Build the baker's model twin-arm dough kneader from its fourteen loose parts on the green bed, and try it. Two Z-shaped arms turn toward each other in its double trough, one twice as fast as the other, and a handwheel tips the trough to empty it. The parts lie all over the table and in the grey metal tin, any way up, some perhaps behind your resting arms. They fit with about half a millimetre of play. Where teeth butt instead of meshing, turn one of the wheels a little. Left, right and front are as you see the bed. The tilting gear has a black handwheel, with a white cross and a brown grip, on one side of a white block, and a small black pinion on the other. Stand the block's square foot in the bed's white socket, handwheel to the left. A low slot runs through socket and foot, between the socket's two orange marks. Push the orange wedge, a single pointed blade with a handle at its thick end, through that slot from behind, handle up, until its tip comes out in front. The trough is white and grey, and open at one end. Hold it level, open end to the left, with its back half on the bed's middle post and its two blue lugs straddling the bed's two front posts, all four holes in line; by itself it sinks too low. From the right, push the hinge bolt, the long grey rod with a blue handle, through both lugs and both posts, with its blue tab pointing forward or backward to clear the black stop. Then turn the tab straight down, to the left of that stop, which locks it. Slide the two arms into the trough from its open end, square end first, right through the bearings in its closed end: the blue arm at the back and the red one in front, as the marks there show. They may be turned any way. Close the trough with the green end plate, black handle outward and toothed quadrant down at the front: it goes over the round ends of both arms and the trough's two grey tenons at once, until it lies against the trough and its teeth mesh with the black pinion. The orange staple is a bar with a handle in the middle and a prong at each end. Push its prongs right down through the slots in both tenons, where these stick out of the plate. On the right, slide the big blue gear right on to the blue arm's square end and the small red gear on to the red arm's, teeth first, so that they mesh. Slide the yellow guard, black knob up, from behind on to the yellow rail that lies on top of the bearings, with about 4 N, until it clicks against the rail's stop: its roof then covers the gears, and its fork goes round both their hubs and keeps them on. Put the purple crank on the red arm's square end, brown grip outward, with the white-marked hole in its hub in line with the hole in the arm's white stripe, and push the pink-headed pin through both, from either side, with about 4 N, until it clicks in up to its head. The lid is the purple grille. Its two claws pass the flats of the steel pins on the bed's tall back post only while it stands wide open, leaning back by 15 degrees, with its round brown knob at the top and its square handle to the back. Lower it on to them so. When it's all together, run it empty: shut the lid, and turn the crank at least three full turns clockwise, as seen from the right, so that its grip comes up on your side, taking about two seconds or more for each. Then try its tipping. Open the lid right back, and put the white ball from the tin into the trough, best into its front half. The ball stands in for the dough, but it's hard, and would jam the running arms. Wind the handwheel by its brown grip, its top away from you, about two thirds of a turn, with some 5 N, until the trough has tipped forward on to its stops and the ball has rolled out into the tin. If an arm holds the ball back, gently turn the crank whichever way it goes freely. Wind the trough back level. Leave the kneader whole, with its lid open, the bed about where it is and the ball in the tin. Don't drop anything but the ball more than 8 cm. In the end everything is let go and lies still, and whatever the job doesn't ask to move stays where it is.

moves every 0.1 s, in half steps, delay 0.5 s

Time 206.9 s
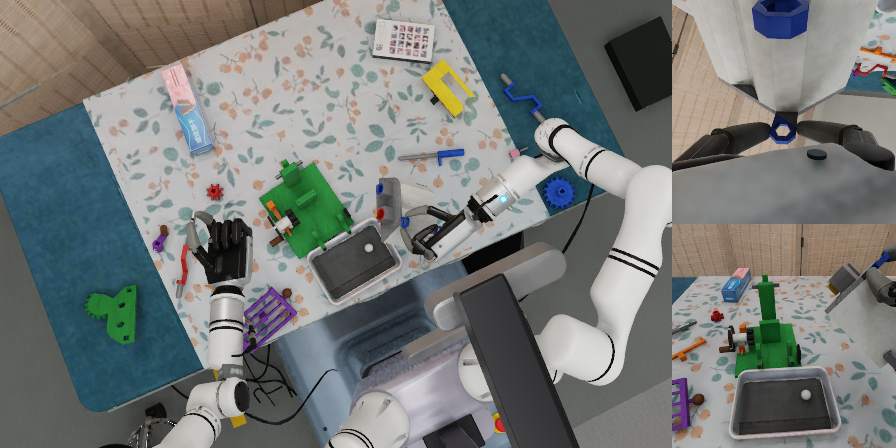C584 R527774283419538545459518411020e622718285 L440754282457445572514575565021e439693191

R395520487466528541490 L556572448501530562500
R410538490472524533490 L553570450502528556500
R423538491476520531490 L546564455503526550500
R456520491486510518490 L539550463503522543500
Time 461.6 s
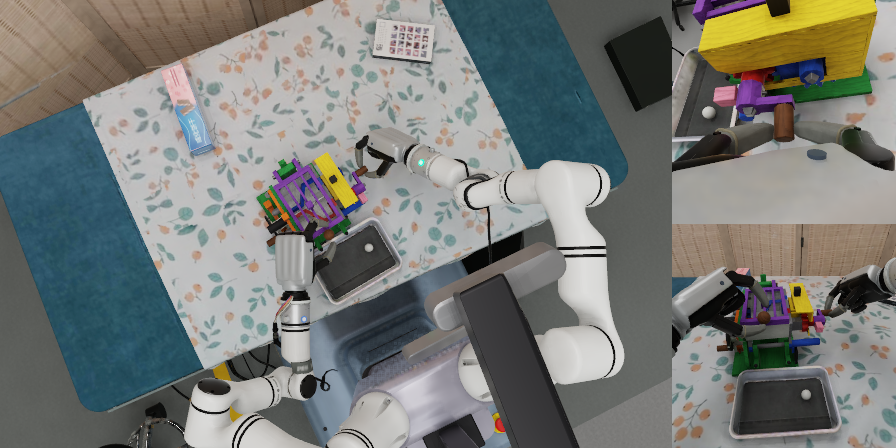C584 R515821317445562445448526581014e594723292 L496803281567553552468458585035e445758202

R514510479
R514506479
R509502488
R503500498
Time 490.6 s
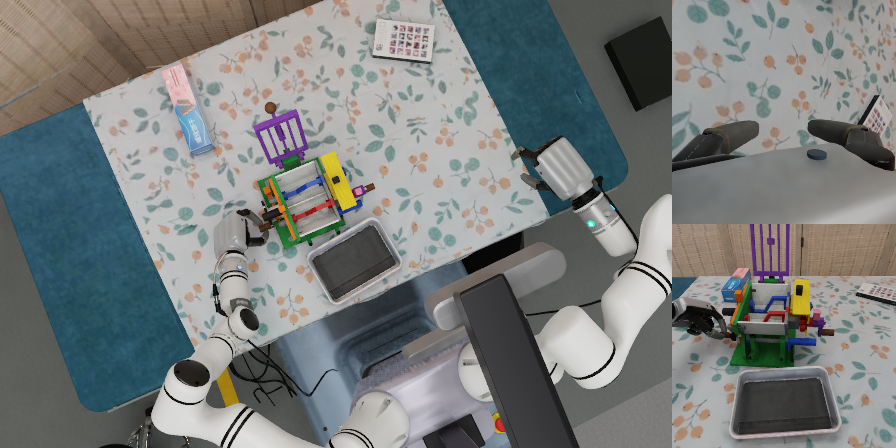C584 R595795314444581516449451571039e639729274 L459835287566574515449528581015e441733214

L492502509506496501490
L492504506
L492504506
L494506505
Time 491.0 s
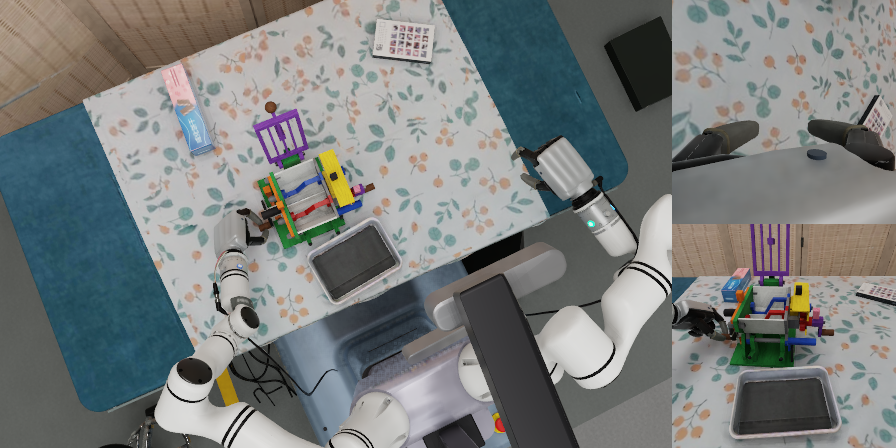C584 R595795314444581516449451571039e639729274 L458837288565574515449528581015e441735214

L494504505
L494502502
L494502502
L494502502
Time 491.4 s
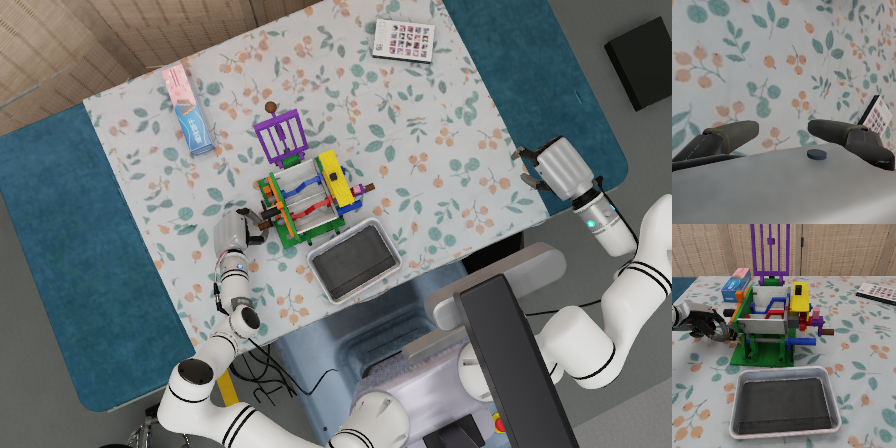C584 R595795314444581516449451571039e639729274 L458838289565574517448527581015e441737213

L494502502
L496502501
L496502501
L496500501
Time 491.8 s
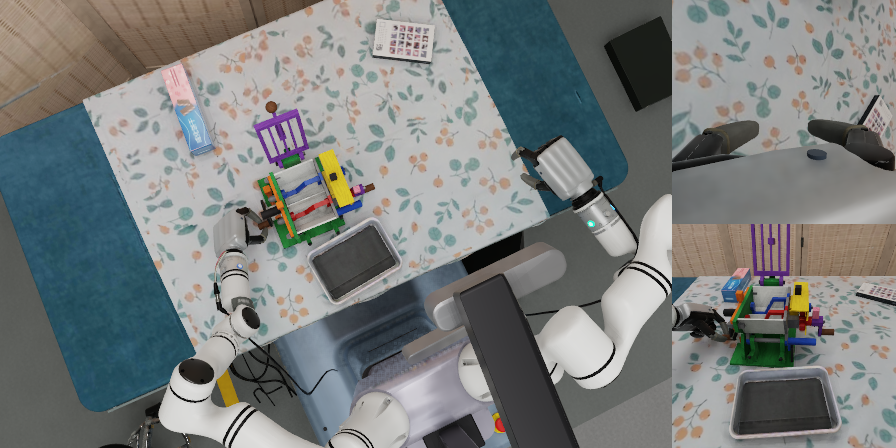C584 R595795314444581516449451571039e639729274 L458838289565574518448526581015e441737213

L496500501
L496502501
L496502501
L496502501
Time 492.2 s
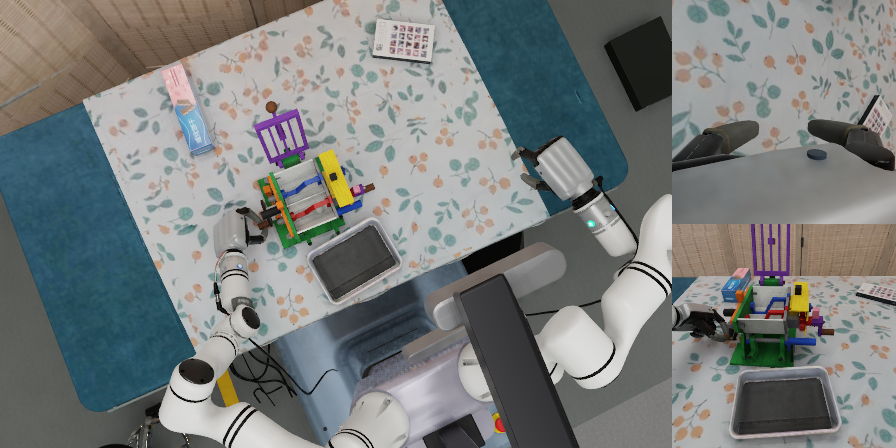C584 R595795314444581516449451571039e639729274 L458838289565574518448526581015e441737213

L496502501
L500498497
L505496494
L507496490
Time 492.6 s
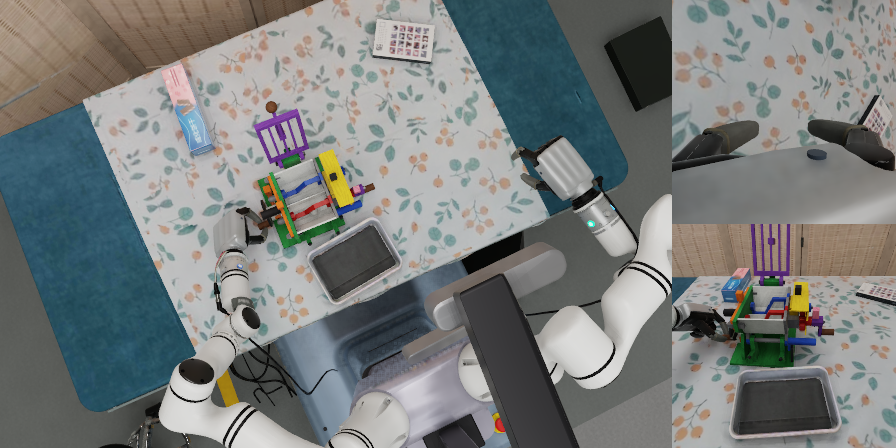C584 R595795314444581516449451571039e639729274 L458838289565574518448526581015e441737213

L508498487
L508502487
L509504486
L511506482
L511506482
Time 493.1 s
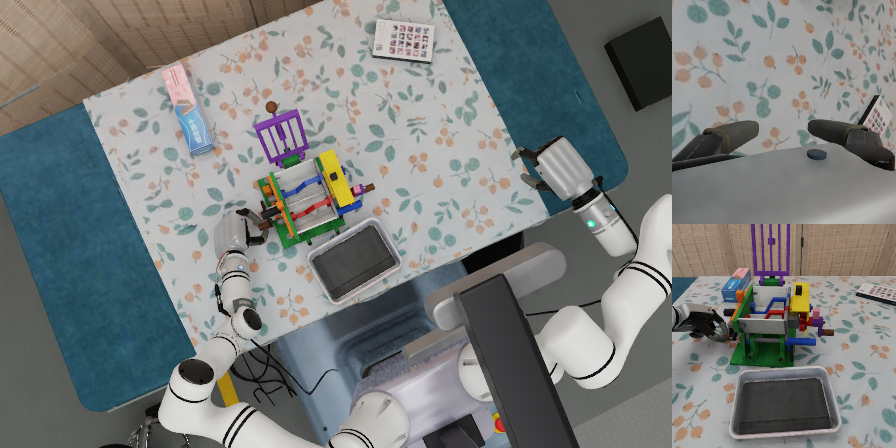C584 R595795314444581516449451571039e639729274 L458838288565574519447526581015e441737213

L509508486
L507508490
L507508490
L507508490
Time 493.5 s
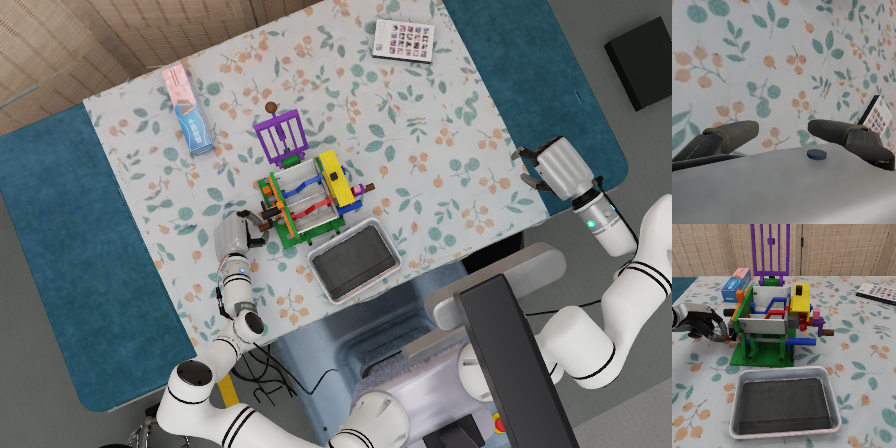C584 R595795314444581516449451571039e639729274 L459837287564574520446525581015e441736212

L507508490
L507508490
L507508490
L507508490
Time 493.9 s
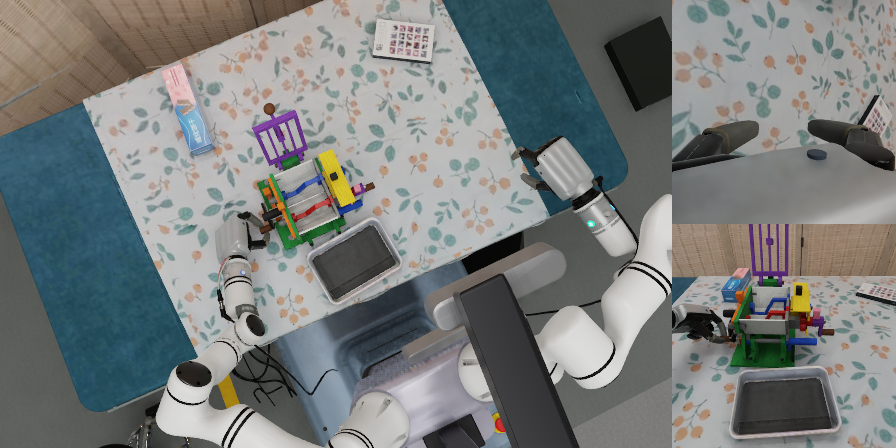C584 R595795314444581516449451571039e639729274 L459837286564574520446524581015e440736212

L507508490
L506508491
L506508491
L506508491
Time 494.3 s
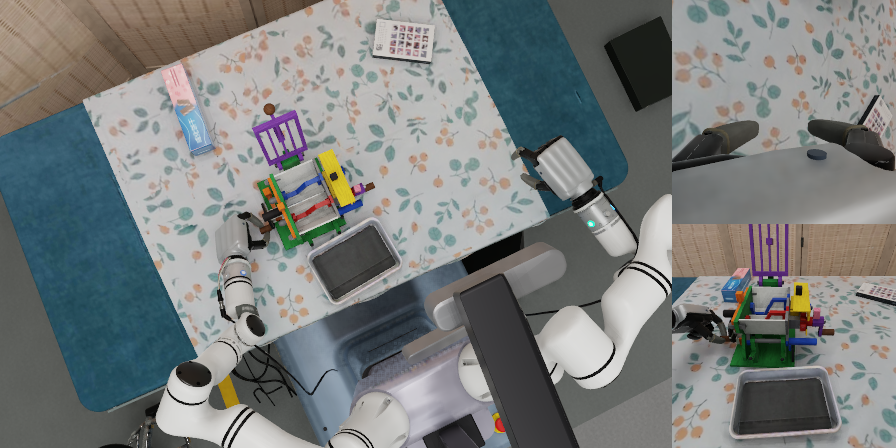C584 R595795314444581516449451571039e639729274 L459837286564574520446524581015e440736212

L511508484
L514508479
L518508477
L519508478
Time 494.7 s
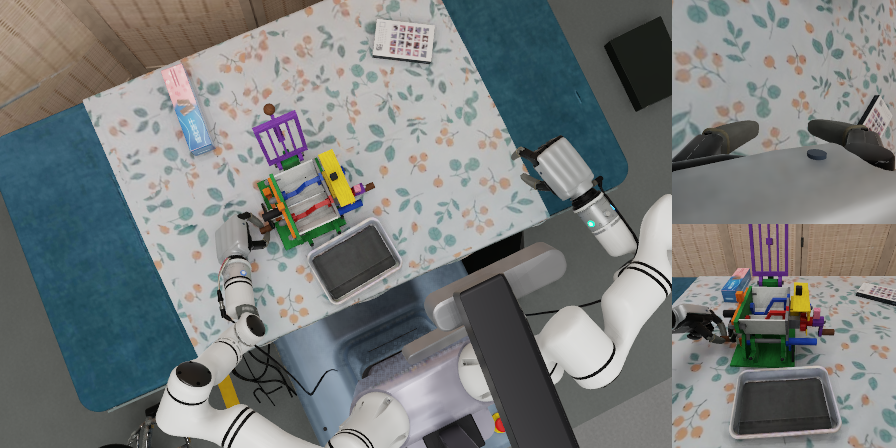C584 R595795314444581516449451571039e639729274 L459837286564574520446524581015e440736212

L519508478
L520508477
L518508481
L518508481
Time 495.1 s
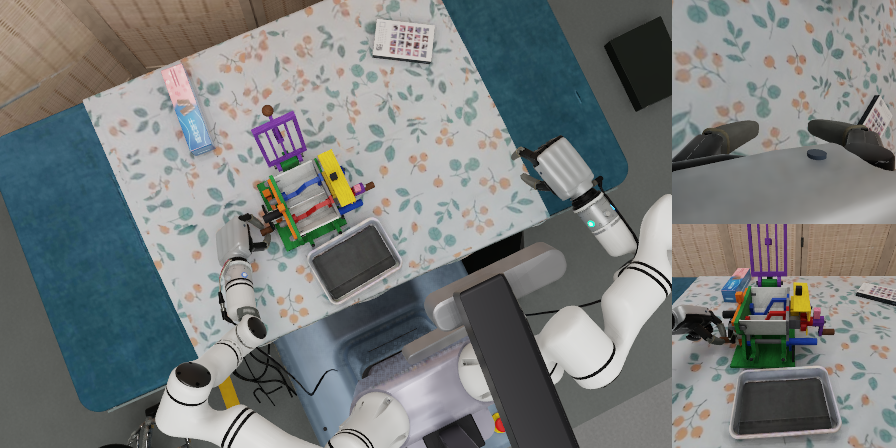C584 R595795314444581516449451571039e639729274 L460837285564574520446524581015e440736212

L520508480
L518508481
L515508486
L513508488
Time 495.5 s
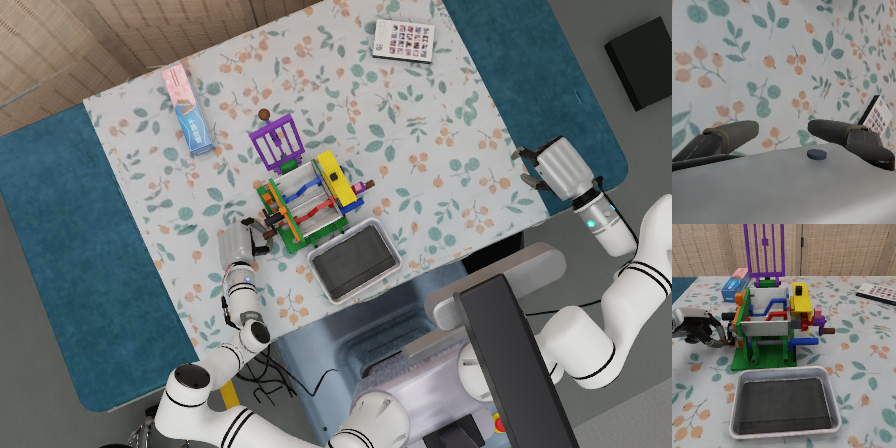C584 R595795314444581516449451571039e639729274 L461837283564574520446524581015e440737211

L512508489
L513508490
L513508490
L513508490
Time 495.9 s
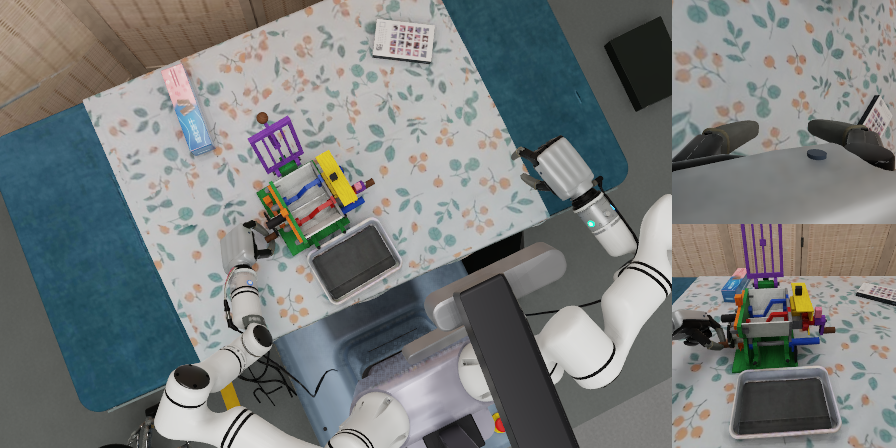C584 R595795314444581516449451571039e639729274 L462837281564574521446524581015e440737211

L513508490
L513508490
L508508494
L506508498
L503506500
L501504504
L501504504
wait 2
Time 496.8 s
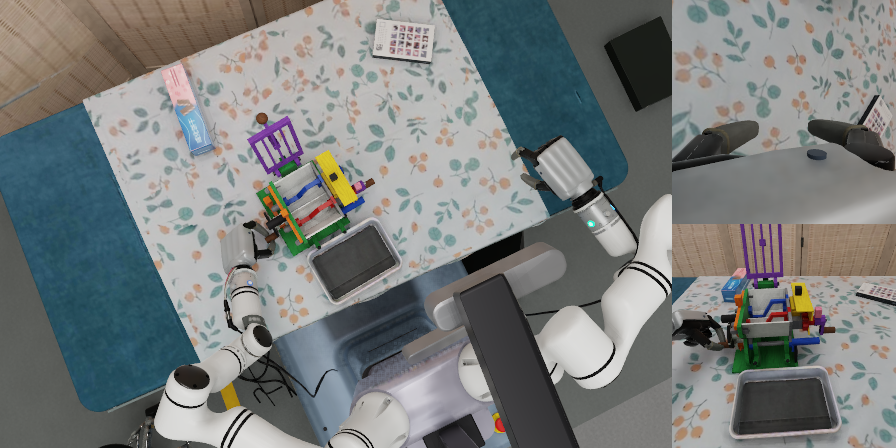C584 R595795314444581516449451571039e639729274 L462837281564574520446525581015e440737211

hold
hold
hold
hold
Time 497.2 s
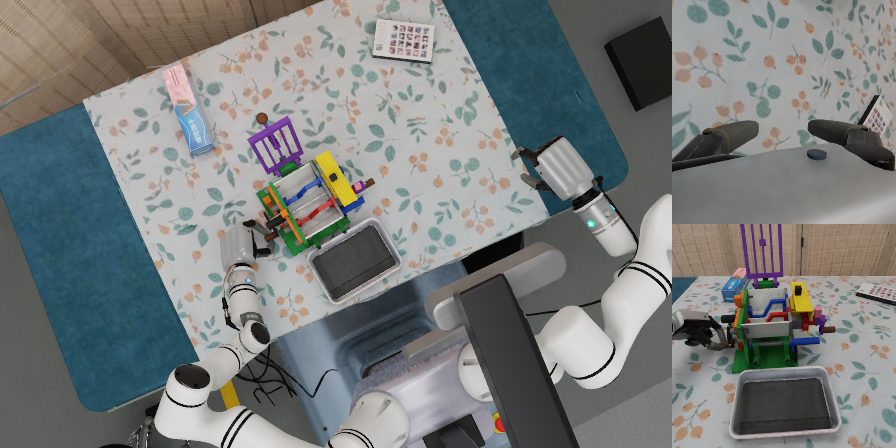C584 R595795314444581516449451571039e639729274 L462838282564574519447526581015e440736211

hold
L504496495
L504492492
L502490493
L501490494
L500490497
L500500500
L500500500
hold
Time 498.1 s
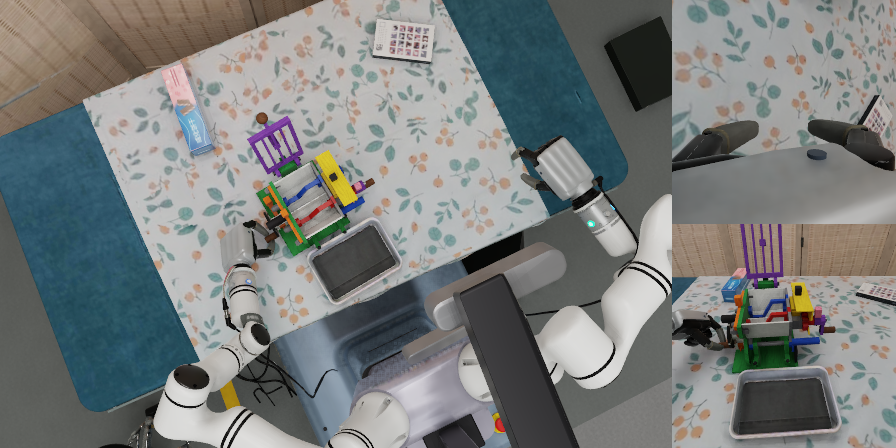C584 R595795314444581516449451571039e639729274 L462837281565574519447526581015e440736211

hold
hold
hold
hold
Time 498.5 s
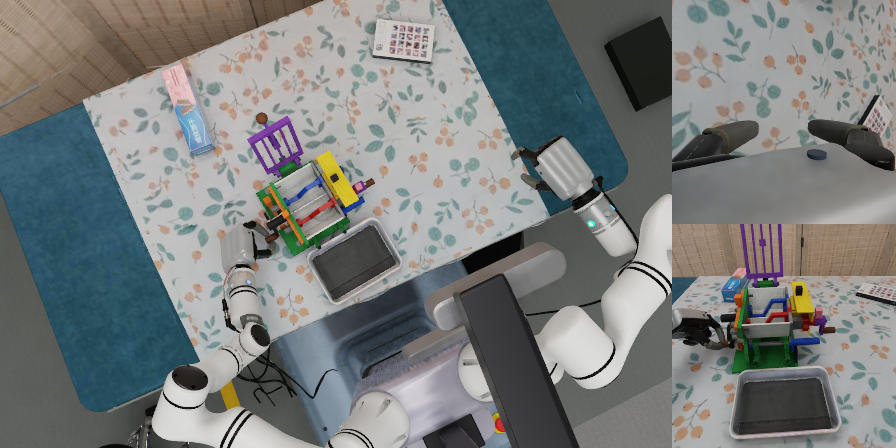C584 R595795314444581516449451571039e639729274 L462836281565574519447526581015e439735211

hold
hold
hold
hold
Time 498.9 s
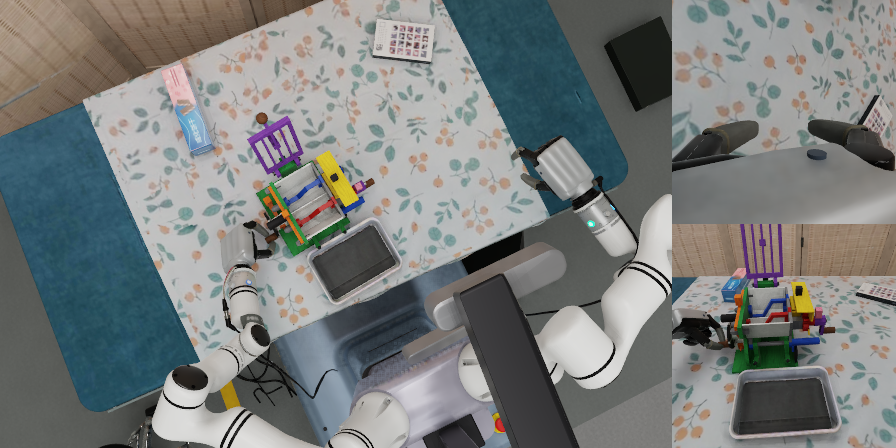C584 R595795314444581516449451571039e639729274 L462836281565574519447526581015e439735211

L500494500
L499490498
L498488501
L498488501
L497490502
L497490502
L496490505
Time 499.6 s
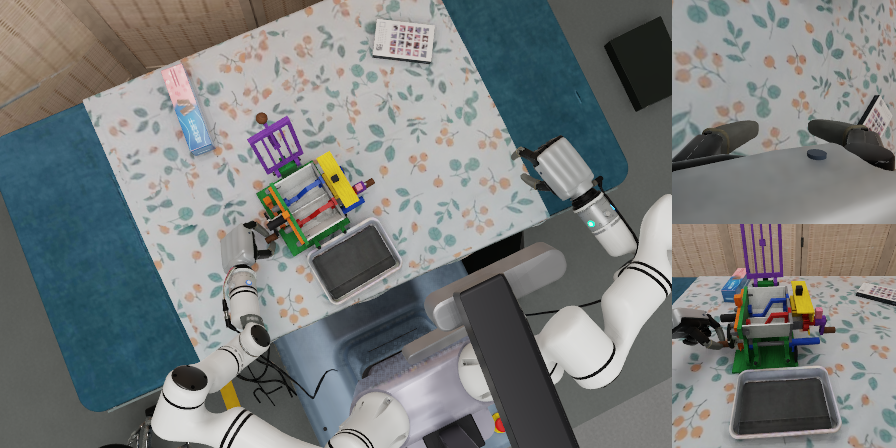C584 R595795314444581516449451571039e639729274 L463835281565574519447526581015e439734211

L495488506
L496492505
L495496504
L495498504
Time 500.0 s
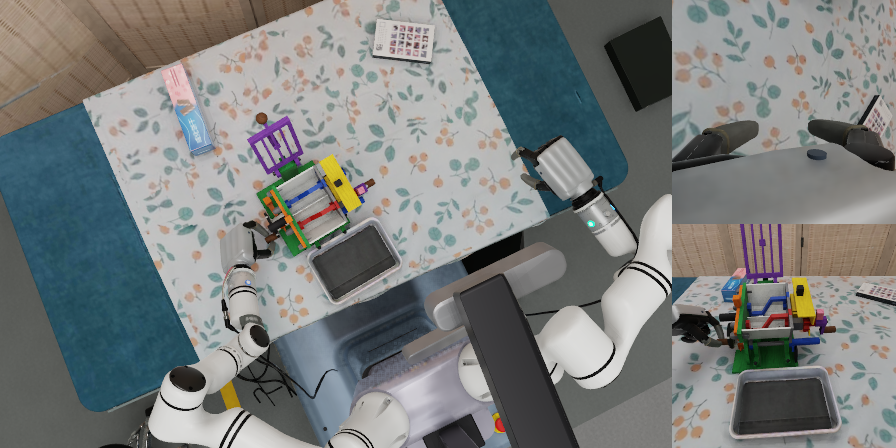C584 R595795314444581516449451571039e639729274 L463833281565574518447526581015e439732211

L495498504
L495498504
L495496504
L495496504
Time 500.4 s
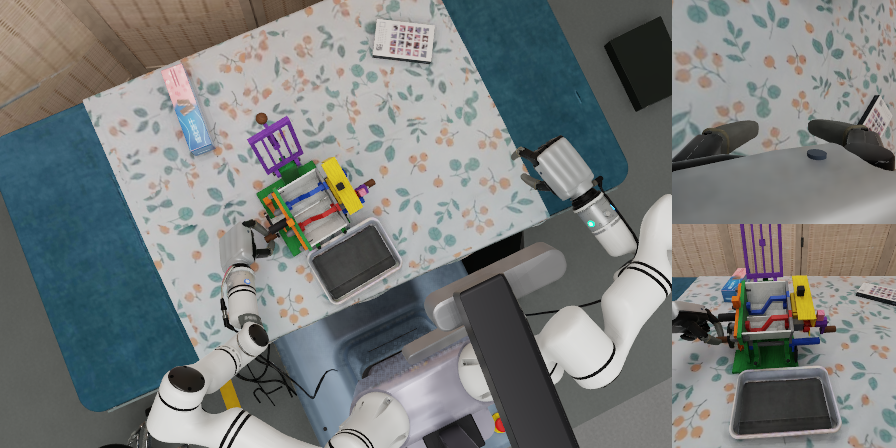C584 R595795314444581516449451571039e639729274 L462832281565574518448526581015e439731211

L497498502
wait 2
L497496502
L497492502
L496490505
L496492505
L495494506
L493492508
L493492508
L493492510
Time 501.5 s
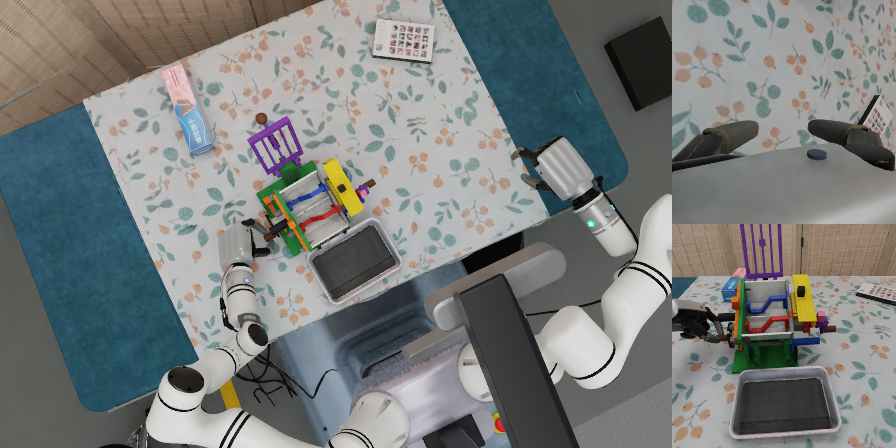C584 R595795314444581516449451571040e639729274 L462830282565574519447526581015e439730211

L491494512
L500500500
L500500500
hold
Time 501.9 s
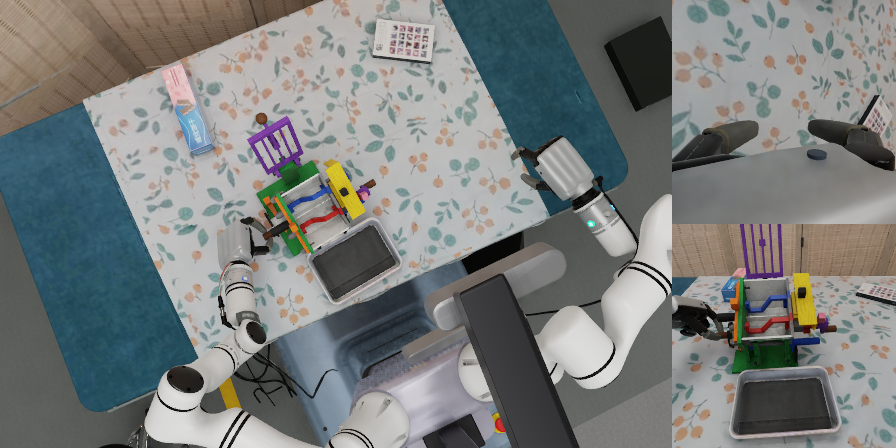C584 R595795314444581516449451571040e639729274 L461829283565574518448526581015e439729212

hold
hold
L500508497499510496490
L500514497501518492490
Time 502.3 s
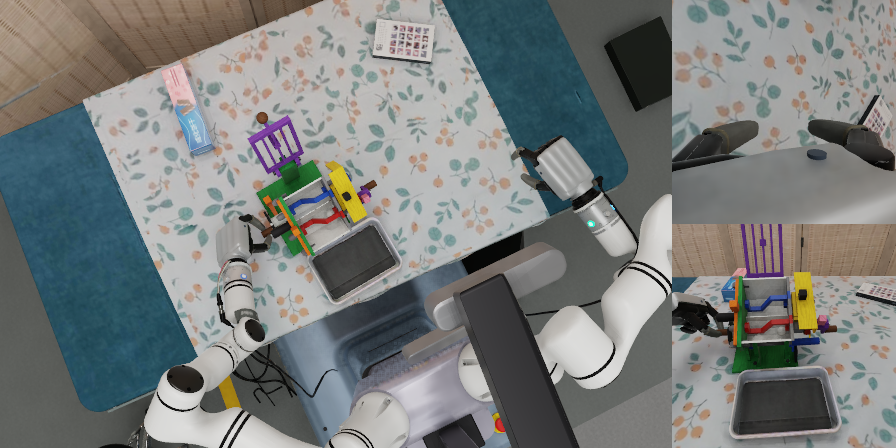C584 R595795314444581516449451571040e639729274 L461829284565574519447526581014e439728212

L502514496502518493490
L505510494502510496490
L507508492
L505504494
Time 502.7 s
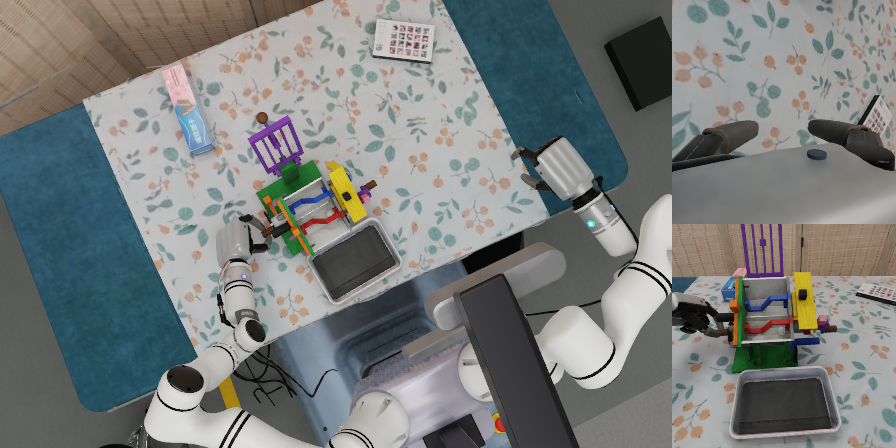C584 R595795314444581516449451571040e639729274 L461829284566573518449526582014e438729210

L505504496
L503502498
L503502498
L503502498
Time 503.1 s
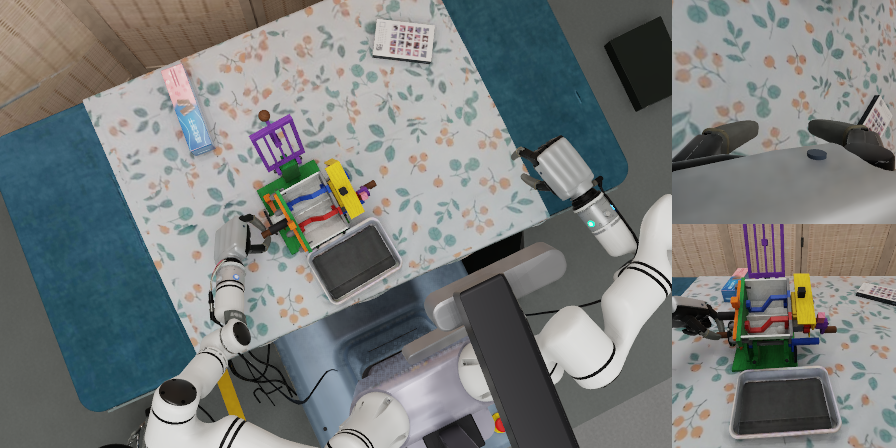C584 R595795314444581516449451571040e639729274 L461831283570570514456527586014e436732206

L503502498
L503502498
hold
hold
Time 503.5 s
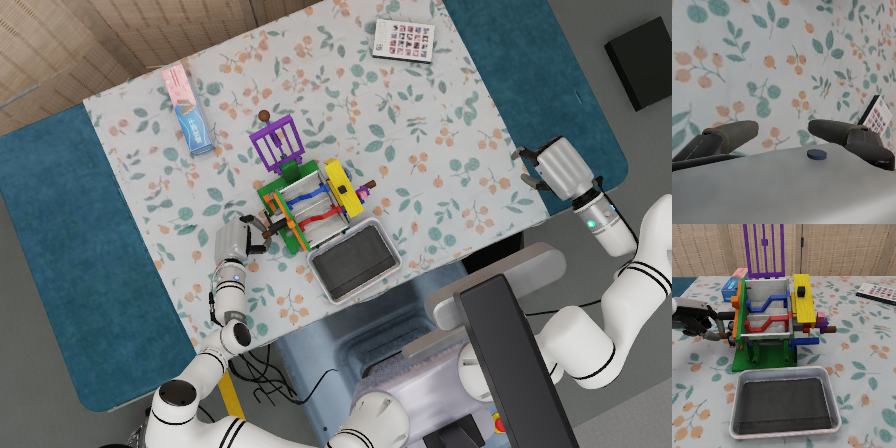C584 R595795314444581516449451571040e639729274 L461831283570570514456527586014e436732206

L500498500
L498496504
L498496507
L494494509
L494490512
L491488514
L490488517
L500500500500500500490
L500500500
hold
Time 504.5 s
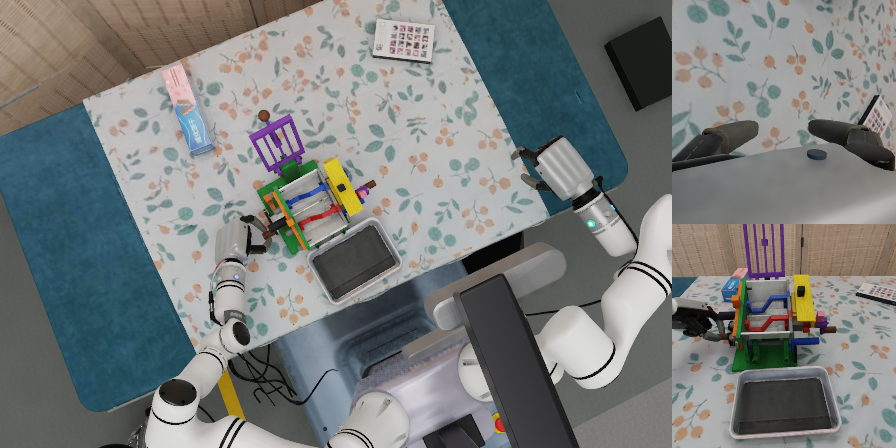C584 R595795314444581516449451571040e639729274 L461831283570570512457528586014e436732206

hold
hold
L496496505499488506490
L496494508498478514490
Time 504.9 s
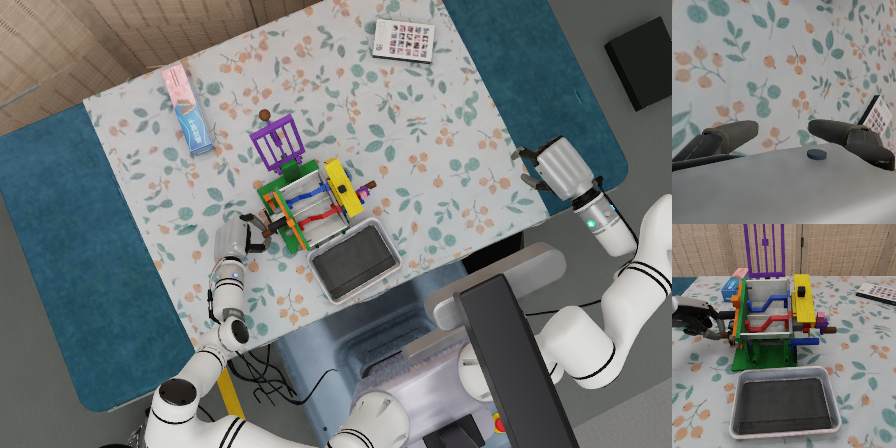C584 R595795314444581516449451571040e639729274 L461831283570570512457528586014e437732206

L493492510500482510490
L491490512502492503490
L491490512
L493490510
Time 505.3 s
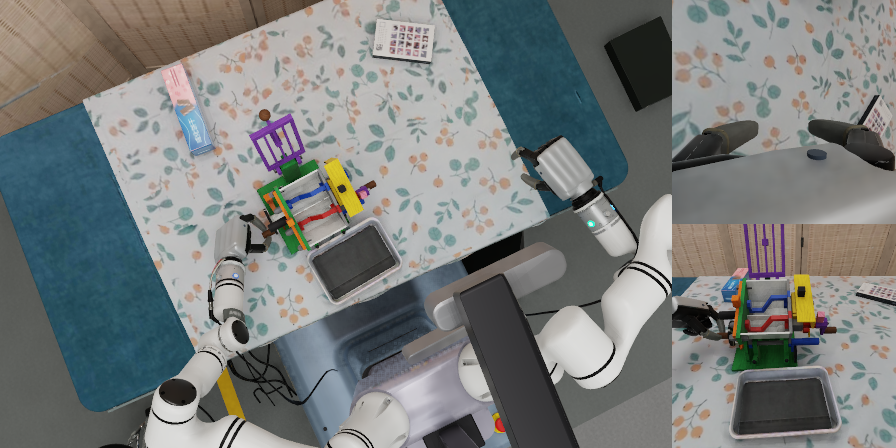C584 R595795314444581516449451571040e639729274 L462831283568572514453528584014e438731208

L492492509
L492492509
L492492509
L492492509
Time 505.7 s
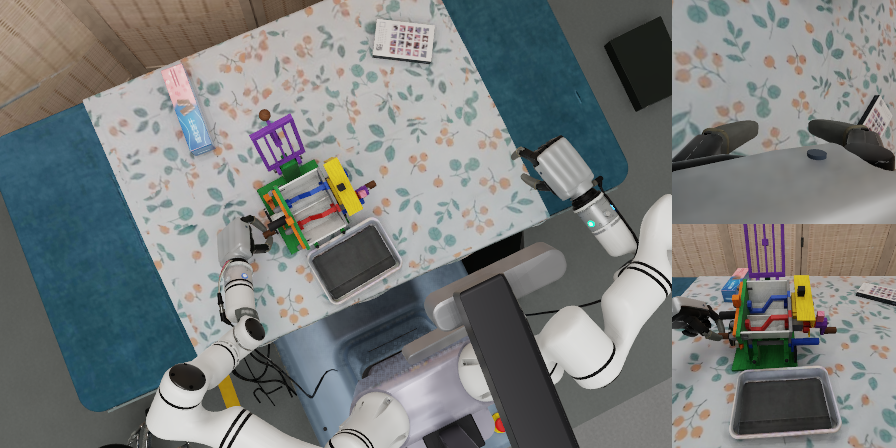C584 R595795314444581516449451571040e639729274 L461831283565574517448527581014e439729212

L493494508
L493494508
L493494508
L493494508
L497496502501504502490
L499496498501508502490
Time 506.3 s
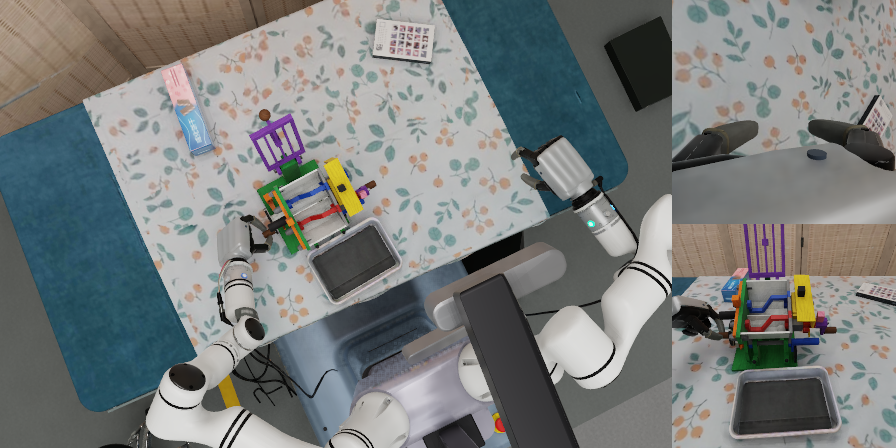C584 R595795314444581516449451571040e639729274 L461831284565574517448527581014e439729212

L499496498500506500490
L499498498
L497498500
L497496500
hold
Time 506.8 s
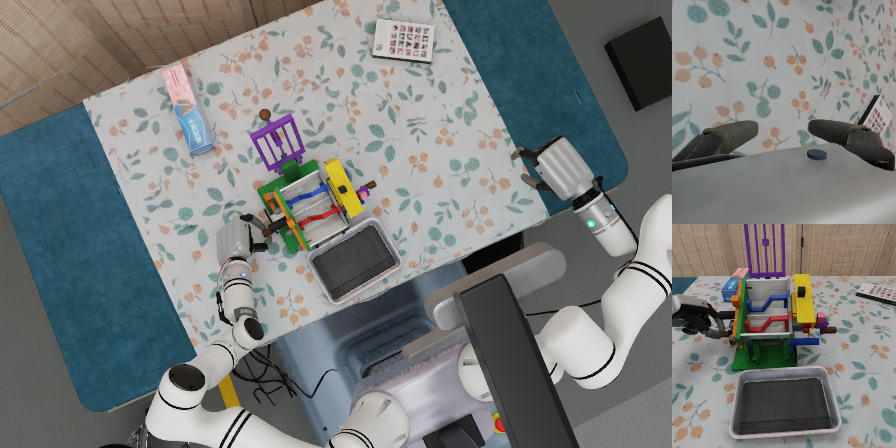C584 R595795314444581516449451571040e639729274 L461830284565574516450526583014e439729212

hold
hold
hold
L497500502
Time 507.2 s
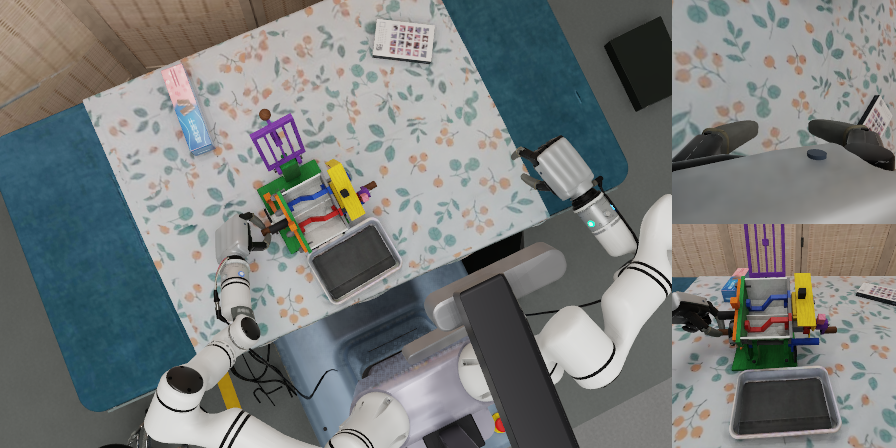C584 R595795314444581516449451571040e639729274 L461829285566574515451526583014e439728211

L496498508
L494496509
L493494510
L493496510
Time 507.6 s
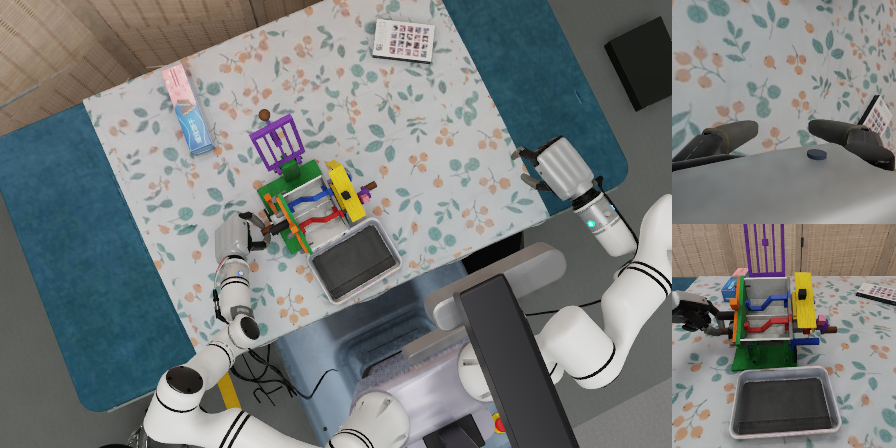C584 R595795314444581516449451571040e639729274 L461829285566574515451526583014e439728212

L493498510
L496500505
hold
hold
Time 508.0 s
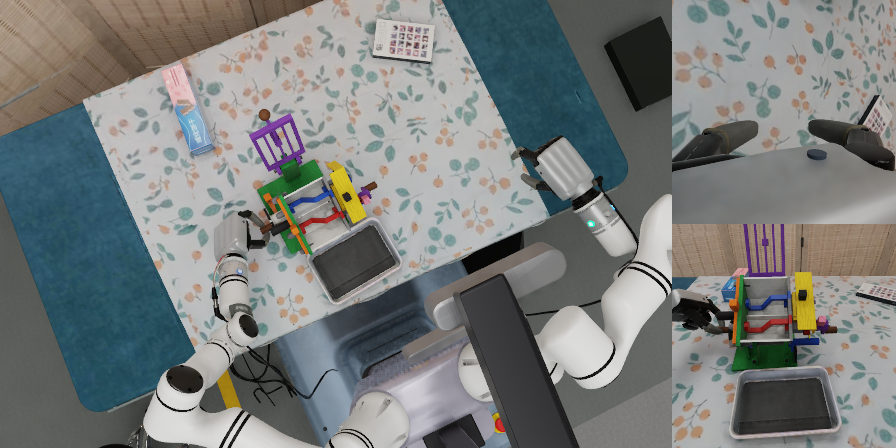C584 R595795314444581516449451571040e639729274 L460828286566574515451527583014e439727212

hold
hold
hold
hold
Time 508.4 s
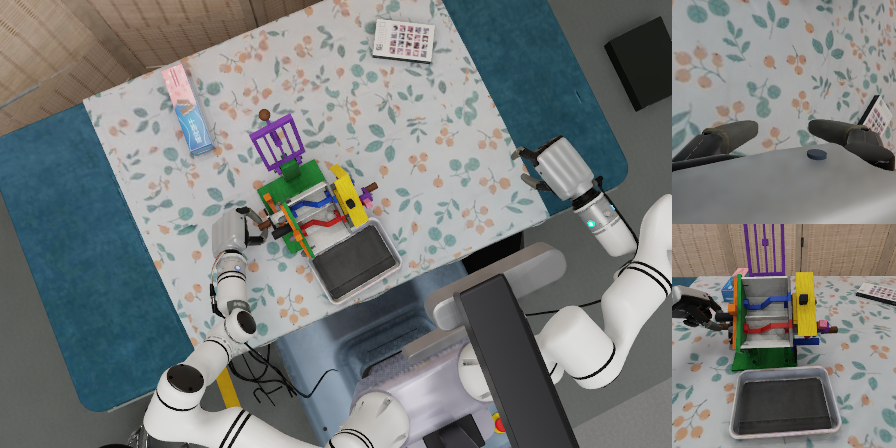C584 R595795314444581516449451571040e639729274 L459828287566574515451526583014e439727212

hold
hold
hold
hold
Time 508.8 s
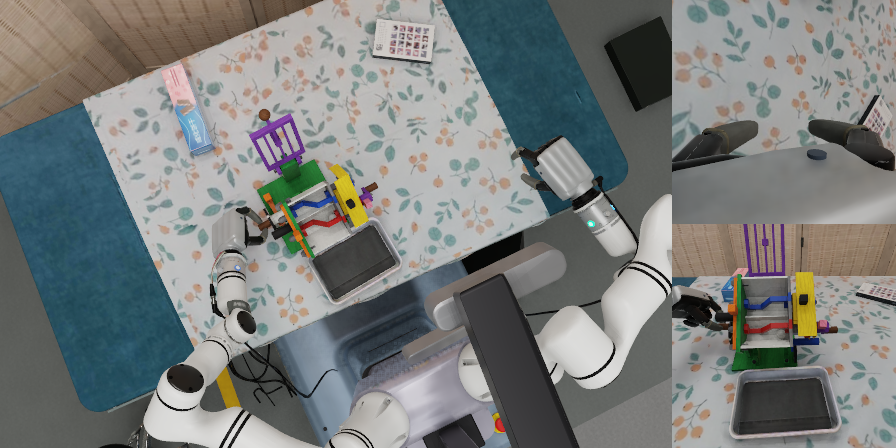C584 R595795314444581516449451571040e639729274 L459828287566574515451526583014e439727212

hold
L498500504500498500490
L496500505
L496500508
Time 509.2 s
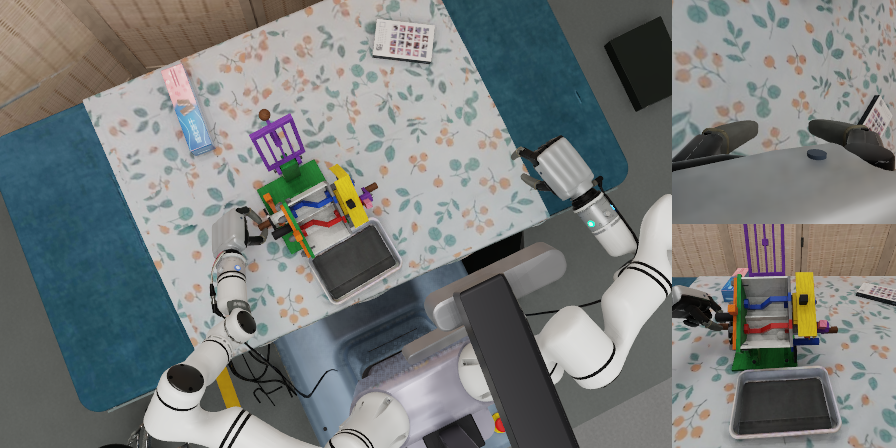C584 R595795314444581516449451571040e639729274 L459828287566574515451526583014e439727213

L496500508
L494502509
L494502509
L496504508
L496504508
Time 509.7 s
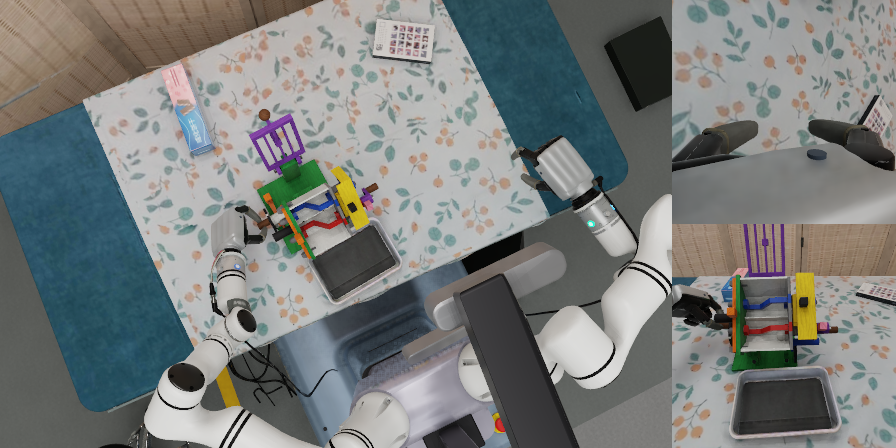C584 R595795314444581516449451571040e639729274 L459827289565574516450526583014e440727213

L496504508
L496504508
L498502504
hold
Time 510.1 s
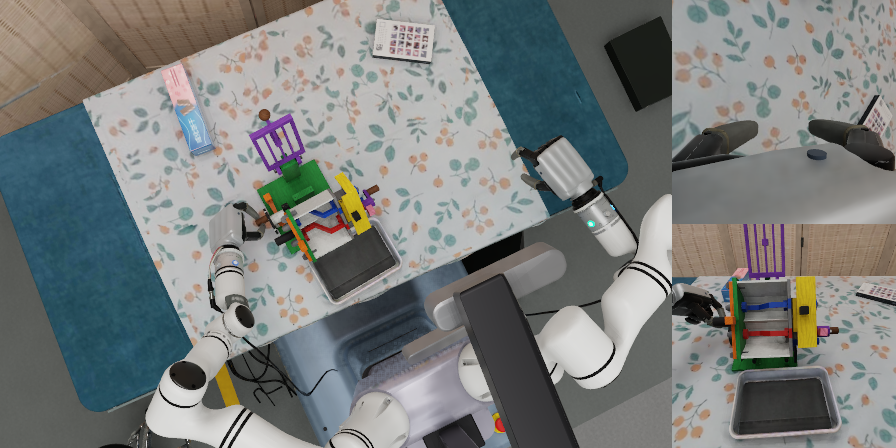C584 R595795314444581516449451571040e639729274 L457828291565574516450526583014e440728214

hold
hold
L500502503
L496506505
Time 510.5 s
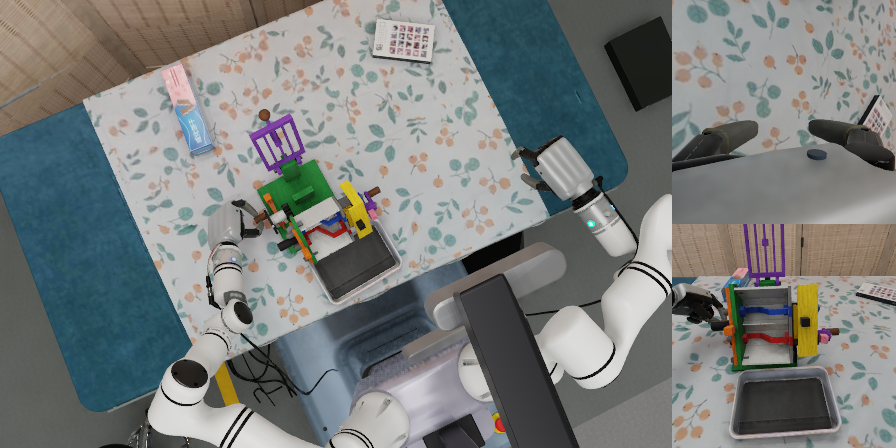C584 R595795314444581516449451571040e639729274 L457829292565574516450526583014e440728214

L496508505
L496508505
L496510505
L496510505
L498510504
